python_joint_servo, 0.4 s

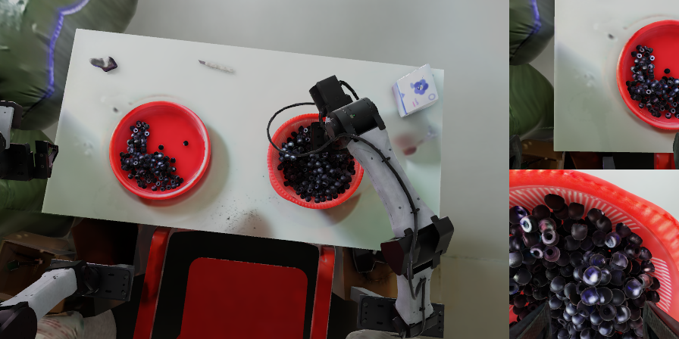R joints 32 130 127 -84 3 25, 387 -164 126, 7 -3 -100, 10 -99 4, 61. L joints 13 76 98 -84 5 11, 267 438 307, 47 2 -88, 3 -100 -1, 98. Camera 143 -10 1060, 17 2 -98, 11 -99 0
right.servo_j([0.552, 2.265, 2.209, -1.467, 0.059, 0.444])
right.gripper.move(0.061)
left.servo_j([0.234, 1.323, 1.704, -1.475, 0.090, 0.184])
left.gripper.move(0.098)

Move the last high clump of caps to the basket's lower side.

right.servo_j([0.515, 2.235, 2.180, -1.453, 0.030, 0.373])
right.gripper.move(0.060)
